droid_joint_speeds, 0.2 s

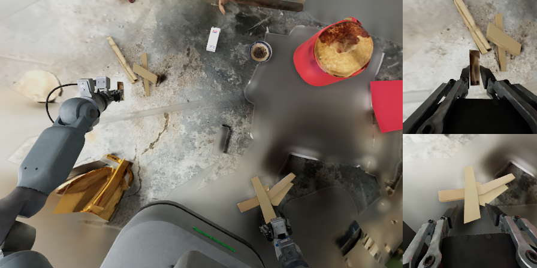R joints -74 30 -29 113 32 -30 19, 186 -178 90, 33 23 -92, 74 -67 10, 65. L joints 84 -44 -34 -71 -67 31 -6, 335 592 63, 43 13 -89, 48 -87 11, 22. Camera 295 184 1011, 5 2 -100, 47 -88 0

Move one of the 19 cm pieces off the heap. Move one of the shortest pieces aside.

[0.26, 0.21, -0.28, -0.41, -0.03, 0.20, -0.01, 0.35, -0.28, 0.11, 0.67, 0.03, -0.25, -0.09, -0.75, 1.00]
